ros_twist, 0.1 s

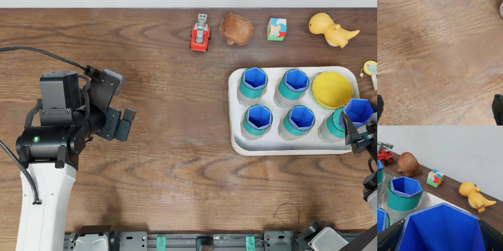R 309 -363 201, 94 29 -16, 33 -91 27, 60. L 301 212 247, 57 -26 -78, -42 -91 0, 91. Camera 35 51 906, 32 -1 -95, -1 -100 1

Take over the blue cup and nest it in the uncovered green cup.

right_twist: {linear: {x: -0.013, y: 0.025, z: -0.016}, angular: {x: 0.14, y: 0.07, z: -0.05}}
right_gripper: {position: 0.049}
left_twist: {linear: {x: 0.000, y: 0.000, z: 0.000}, angular: {x: 0.00, y: 0.00, z: 0.00}}
left_gripper: {position: 0.092}
